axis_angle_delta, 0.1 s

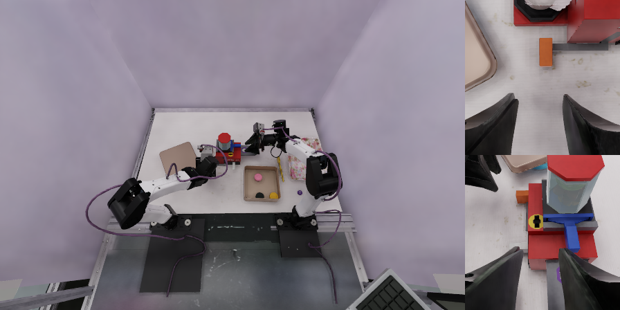R 348 -67 170, 6 97 -25, 100 -6 -1, 35. L 265 139 78, 75 -1 -66, -2 -100 -1, 47. Camera -164 14 945, 51 -1 -86, 0 -100 1

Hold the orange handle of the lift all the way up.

right position: 0.2 0.3 -0.5; rotation: -0.88 0.48 0.02 1.2; gripper: 3.5
left position: 0.6 -0.2 -0.2; rotation: -0.45 -0.89 0.03 1.0; gripper: 4.6
